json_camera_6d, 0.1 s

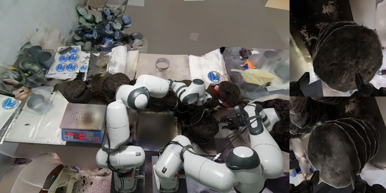R 551 208 1187, -57 31 76, 71 65 27, 64. L 406 155 1228, 23 70 68, 88 15 -45, 90. Camera 1408, 0 -53 -85
{"right": {"position": [0.551, 0.208, 1.187], "rotation": [0.408, -0.695, 0.593, 0.710, 0.649, 0.273], "gripper": 0.064}, "left": {"position": [0.406, 0.155, 1.228], "rotation": [0.415, -0.701, 0.580, 0.880, 0.149, -0.450], "gripper": 0.090}}

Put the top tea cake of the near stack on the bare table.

{"right": {"position": [0.555, 0.226, 1.213], "rotation": [0.403, -0.708, 0.581, 0.725, 0.634, 0.269], "gripper": 0.065}, "left": {"position": [0.413, 0.174, 1.252], "rotation": [0.405, -0.709, 0.577, 0.883, 0.139, -0.448], "gripper": 0.090}}
